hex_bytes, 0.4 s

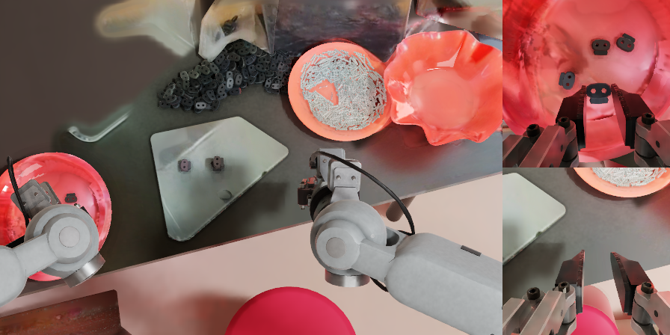R 115 1248 388, 0 87 49, 100 0 1, 26. L -312 1306 325, -20 94 27, 79 0 62, 21. Camera 1376, 0 95 31, 100 0 0

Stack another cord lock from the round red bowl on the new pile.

800800800800800800BD4718D2C78A6F17CDB1ADCD
